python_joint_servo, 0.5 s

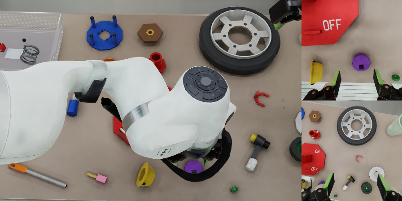R joints 8 -34 8 -132 2 118 7, 443 -279 339, 36 5 -93, 15 -99 0, 82. L joints -22 10 -41 -123 7 131 -70, 250 -90 65, -2 -2 -100, 7 -100 2, 63. Camera -13 -8 861, 47 2 -88, 2 -100 -1
right.servo_j([0.137, -0.601, 0.131, -2.298, 0.035, 2.060, 0.126])
right.gripper.move(0.082)
left.servo_j([-0.375, 0.179, -0.723, -2.144, 0.128, 2.284, -1.216])
left.gripper.move(0.063)

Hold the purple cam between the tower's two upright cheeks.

left.servo_j([-0.395, 0.209, -0.714, -2.130, 0.159, 2.293, -1.252])
left.gripper.move(0.064)
